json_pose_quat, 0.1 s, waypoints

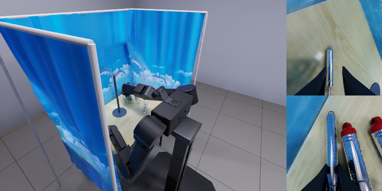R 796 -282 17, 35 -32 -88, -82 -56 -12, 17. L 533 285 65, 66 8 -75, 69 -47 55, 28. Base. Camera -150 565 871, 53 -63 -56, -77 -64 0
{"right": {"position": [0.796, -0.282, 0.017], "rotation": [0.058, 0.850, -0.465, 0.240], "gripper": 0.017}, "left": {"position": [0.533, 0.285, 0.065], "rotation": [0.149, 0.795, 0.492, 0.321], "gripper": 0.028}, "base": [0.000, 0.000, 0.000]}

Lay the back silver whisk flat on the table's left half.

{"right": {"position": [0.796, -0.283, 0.017], "rotation": [0.061, 0.850, -0.465, 0.239], "gripper": 0.000}, "left": {"position": [0.533, 0.285, 0.064], "gripper": 0.029}}
